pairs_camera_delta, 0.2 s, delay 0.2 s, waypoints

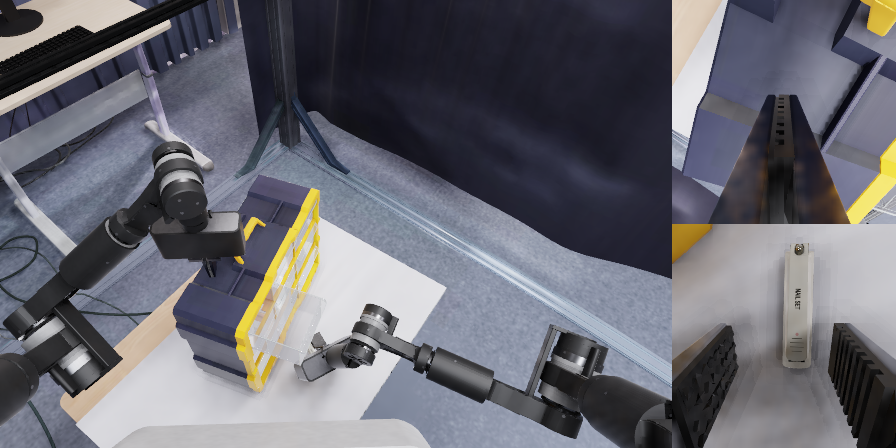R -47 317 1109, -32 28 91, 85 -34 40, 42. L -235 84 888, -1 62 79, 100 -4 5, 0. Camera 1102, 2 -62 -78

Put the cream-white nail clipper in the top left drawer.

R: position x=-4 y=-11 z=+9 rotation rx=+0.5 ry=-1.2 rz=+0.8 grip=+1 | L: position x=+0 y=+1 z=+1 rotation rx=+0.3 ry=+0.3 rz=+0.1
